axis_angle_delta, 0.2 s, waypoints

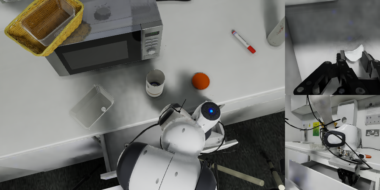R 316 -291 -150, 0 0 -100, 7 100 -1, 34. Camera 140 -8 1050, 31 -7 -95, -22 -97 0

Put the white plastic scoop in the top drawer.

position: 0.1 0.0 0.1; rotation: 0.42 -0.05 0.91 0.8; gripper: 4.6
